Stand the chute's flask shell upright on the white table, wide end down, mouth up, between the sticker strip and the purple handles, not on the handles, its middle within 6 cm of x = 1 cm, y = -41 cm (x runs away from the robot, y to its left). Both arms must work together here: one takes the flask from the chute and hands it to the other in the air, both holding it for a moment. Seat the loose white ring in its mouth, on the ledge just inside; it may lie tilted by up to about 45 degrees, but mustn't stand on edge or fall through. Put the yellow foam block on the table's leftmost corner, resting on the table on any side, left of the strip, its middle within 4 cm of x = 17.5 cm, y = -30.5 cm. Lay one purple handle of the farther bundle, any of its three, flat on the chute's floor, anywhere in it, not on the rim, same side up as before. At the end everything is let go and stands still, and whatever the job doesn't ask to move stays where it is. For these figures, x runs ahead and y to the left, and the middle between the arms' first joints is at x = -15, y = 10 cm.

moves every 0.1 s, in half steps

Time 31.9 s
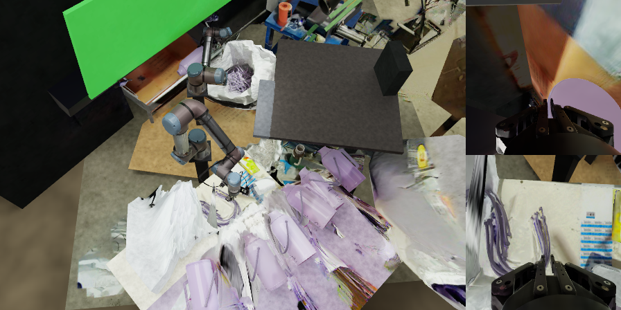C563 R505999443500600500569500572015 L426999823411537473544583468008

R480594522
R484568516
R490540510
R494520506
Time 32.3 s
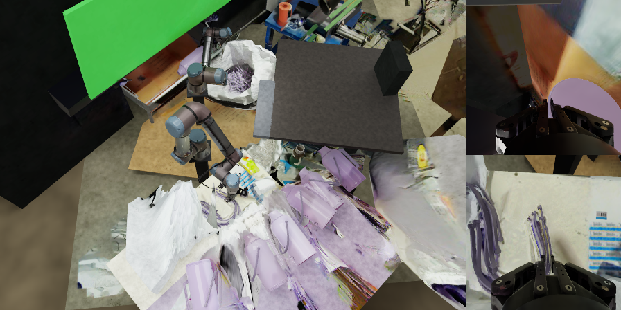C563 R503999445500600500569500572015 L426999823411537473544583468008

R498510504
R498504502
hold
hold
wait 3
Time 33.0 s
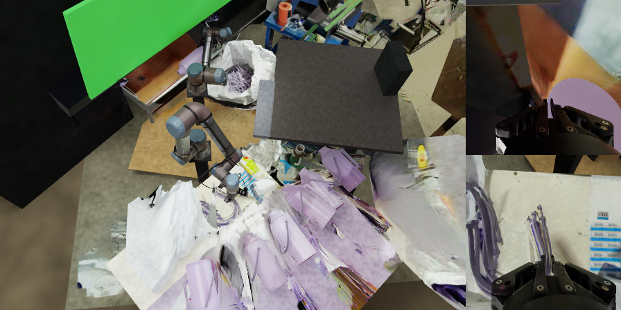C563 R503999445500600500569500572015 L426999823411537473544583468008

R500502502500500500485
R500500502500500500485
R500500502500500500485
hold
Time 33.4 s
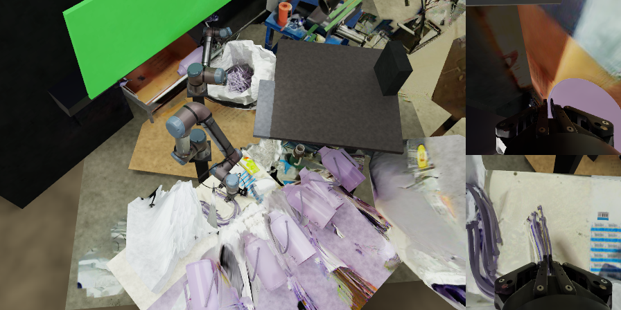C563 R502999445500600500569500572006 L426999823411537473544583467008

R500500500500500500494
R502500500500500500494
R504488504500500500494
R508478508
R512466512
R512466510
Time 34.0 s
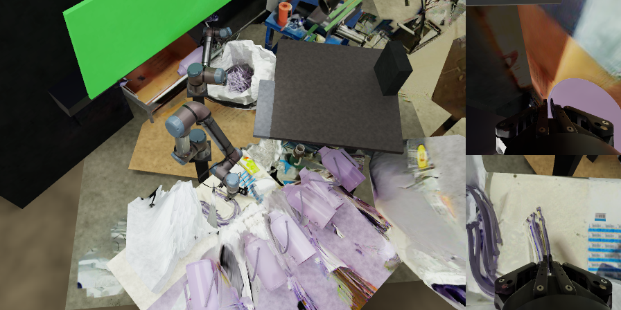C563 R503999446500600500569500572006 L426999823411537473544583467008

R518468514
R520470518
R526472523
R522476520
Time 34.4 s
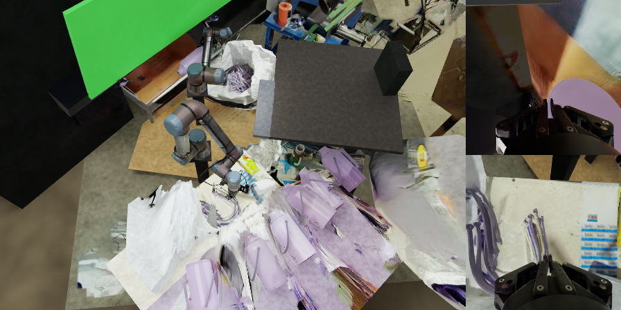C563 R505999448500600500569500572006 L426999823411537473544583467008

R518482516
R512488508
R506492504
R504494502
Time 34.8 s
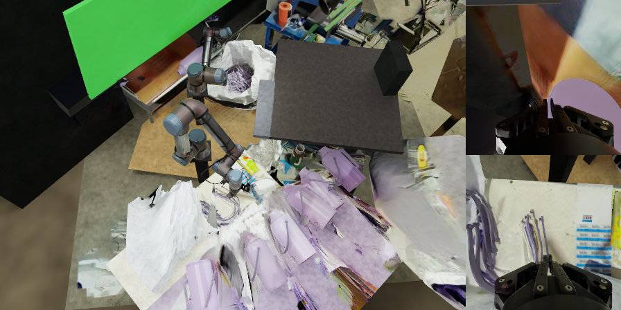C563 R506999450500600500569500572006 L426999823411537473544583467008

R502496500
R502496500
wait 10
R504496506
R516482524498494498494
R535458551496488494494
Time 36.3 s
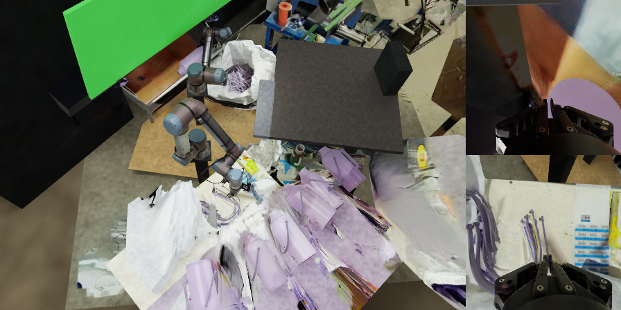C563 R508999451500600500568500573006 L426999823411537473544583467008

R552434589496480490494
R565410627494472486494
R569392665494464482494
R564380697494458478494
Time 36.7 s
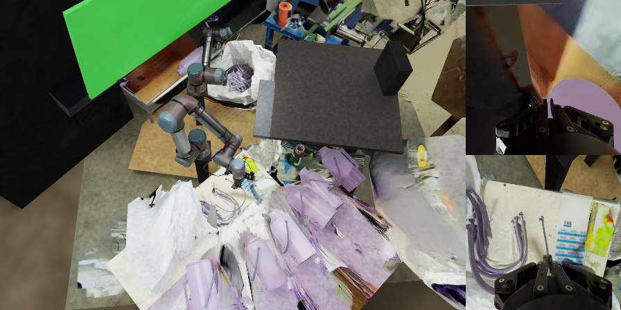C563 R515999464506600497560498580006 L426999823411537473544583467008

R549376721495454474494
R530406677498462480494
R510412686500460478494
R492418690504456476494
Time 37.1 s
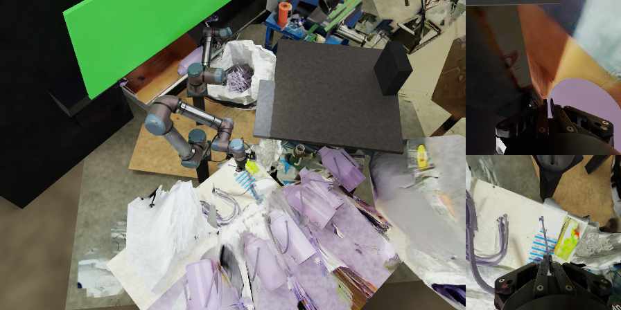C563 R520999485515599497547495588006 L426999823411537473544583467008

R472422703505452474494
R454430707509446472494
R438444697511446472494
R428460678515446474494
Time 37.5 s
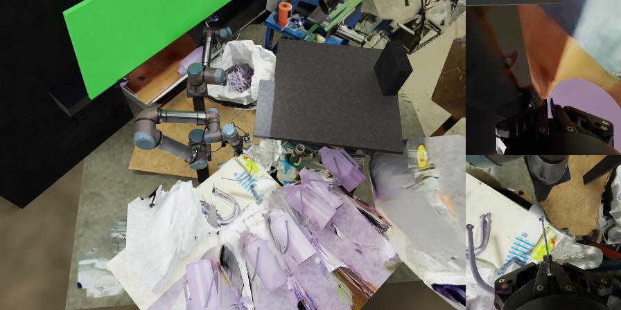C563 R517999512527596505524488596006 L426999823411537473544583467008

R425476654516448476494
R427488630518454480494
R434498603516460484494
R446504579514466488494
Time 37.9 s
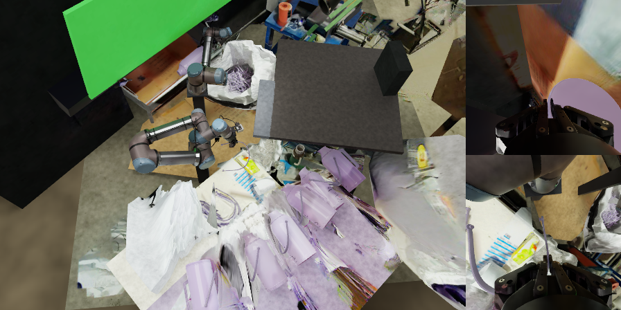C563 R508999529534592518503480598006 L426999823411537473544583467008

R459506555510476492494
R475506535506484496494
R484506520504490498494
R492504510
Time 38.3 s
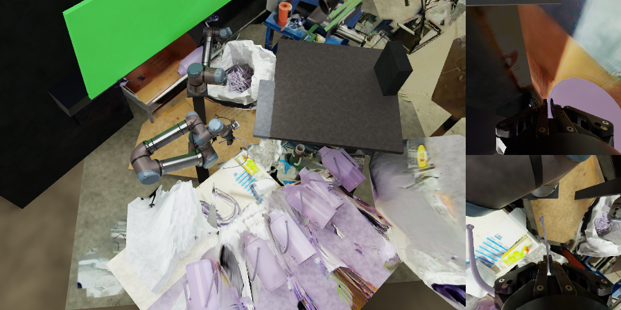C563 R504999534535591524495477597006 L426999823411537473544583467008

R496504504
R498504502
hold
hold
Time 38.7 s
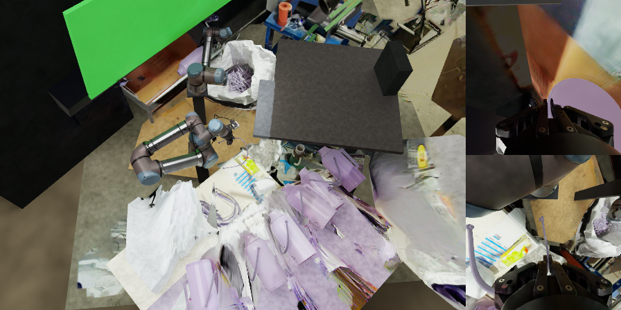C563 R504999535534591525494476597006 L426999823411537473544583467008

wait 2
R500502506500496500494
R499504526498484504494
R493508560498466508494
R486514598496442512494
R473518641496418518494
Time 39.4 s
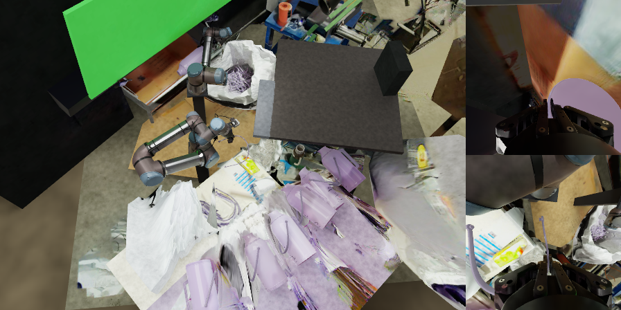C563 R503999541529592528482477596006 L426999823411537473544583467008

R454522675498396522494
R426526704499376526494
R393528722499358530494
R355532731501344534494
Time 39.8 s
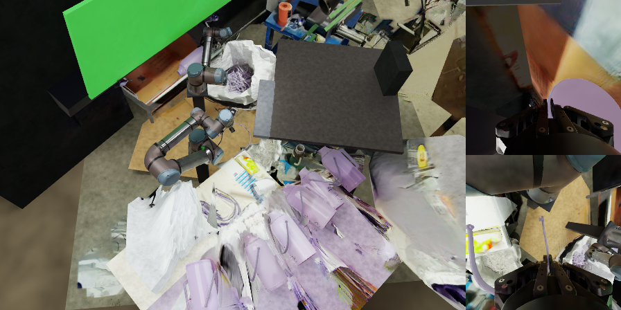C563 R496999564503594535442473577006 L426999823411537473544583467008

R376524677501378528494
R345526671503372530494
R315528660505366534494
R275532655507350540494
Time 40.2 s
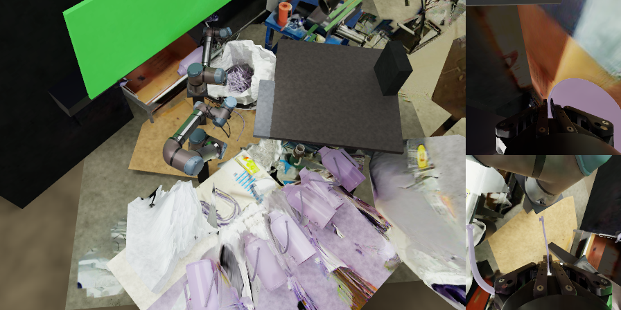C563 R478999586472592528414463535006 L426999823411537473544583467008

R312524618505380532494
R288528600505376536494
R270528577505376540494
R241532557505368546494
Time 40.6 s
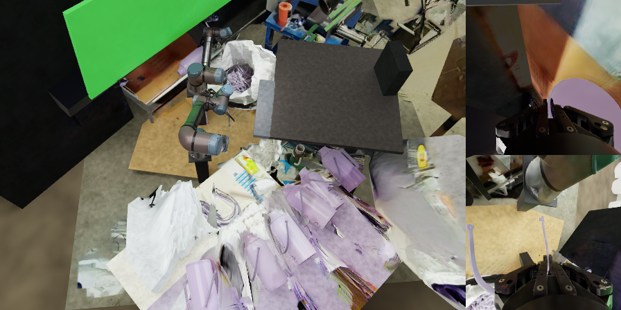C563 R452999600448585508415450486006 L426999823411537473544583467008

R291526536505396538494
R286528514503398540494
R290528494501402540494
R285530476501402542494
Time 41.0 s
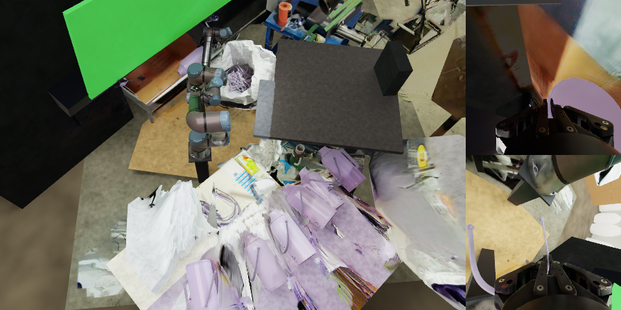C563 R425999603436575483439437451006 L426999823411537473544583467008

R293532462499406542494
R315530454499418538494
R347526453497434532494
R389518462496452524494
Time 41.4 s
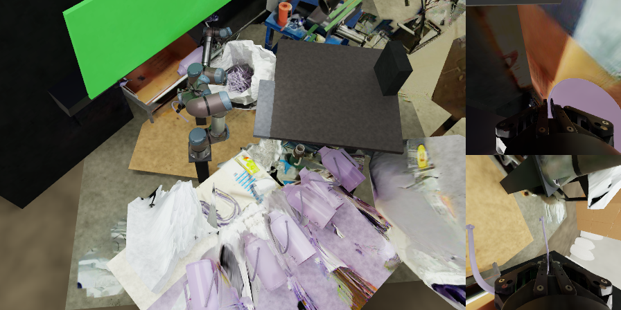C563 R405999599435566461468430436006 L426999823411537473544583467008

R429512473498470516494
R460506485498482510494
R478502492500492506494
R490502496
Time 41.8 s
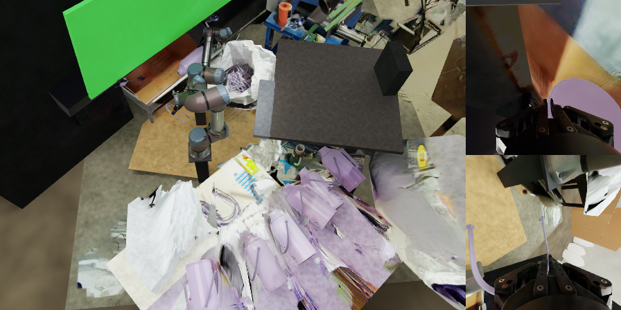C563 R396999596436561453481428433006 L426999823411537473544583467008

R494500500
hold
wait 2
R496506508502496498494
R491520534514488496494
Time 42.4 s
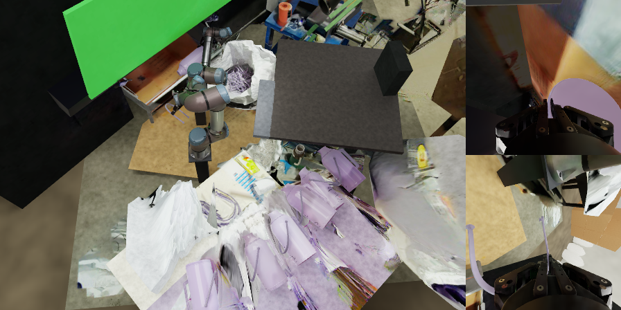C563 R396999596436561452481428433006 L426999823411537473544583467008

R478542576532478493494
R461568629554464491494
R440596685576450488494
R415622738594440486494
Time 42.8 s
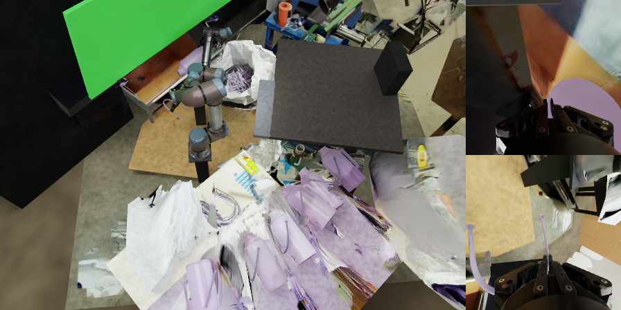C563 R392999609445572457489443418006 L426999823411537473544583467008

R426602700578450488494
R405618732588446486494
R428586672564460491494
R402604712578452486494
